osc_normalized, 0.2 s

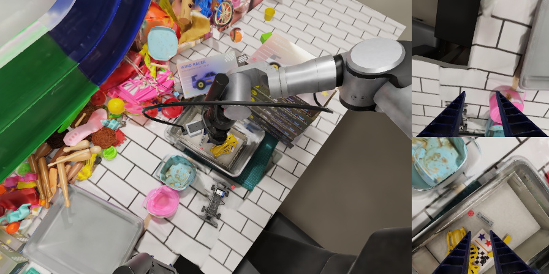R 472 -159 61, 17 30 -94, 88 -48 0, 32. L 314 219 126, 0 2 -100, 94 33 1, 51. Camera 310 38 771, 22 -26 -94, -76 -66 1

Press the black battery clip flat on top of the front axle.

[0.027, -0.007, -0.014, -0.001, 0.000, 0.018, 0.36, 0.000, 0.000, 0.000, 0.000, 0.000, 0.000, 0.00]
